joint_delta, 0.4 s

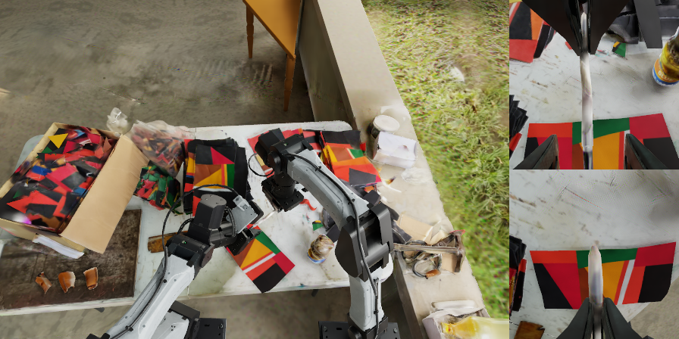R joints 34 114 109 -85 -4 86, 304 -12 156, -6 5 -100, -79 -62 1, 8. L joints -22 55 37 -24 24 20, 242 60 163, 48 -63 -62, -79 -61 1, 43. Camera -122 45 970, 56 1 -83, 2 -100 0

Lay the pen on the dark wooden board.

R499500496502501499494 L466567494597471467499
